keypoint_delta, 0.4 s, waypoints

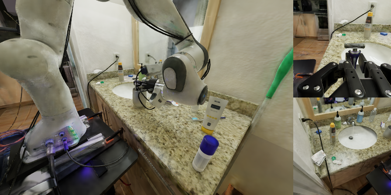R -49 178 544, -67 12 73, 74 3 67, 22. Camera 327, 1 44 90, 100 -2 0

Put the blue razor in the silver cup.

R513521504519501518487498488
